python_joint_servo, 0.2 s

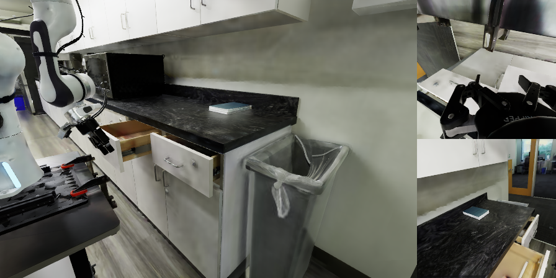R joints 40 17 -6 -158 -90 151 115, 295 120 -98, 36 -38 -85, -4 91 -42, 88. Camera 87 -737 248, 63 70 -34, 74 -67 1
arm.servo_j([0.697, 0.301, -0.104, -2.761, -1.577, 2.634, 2.012])
arm.gripper.move(0.088)

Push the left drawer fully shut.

arm.servo_j([0.687, 0.315, -0.118, -2.733, -1.572, 2.641, 1.982])
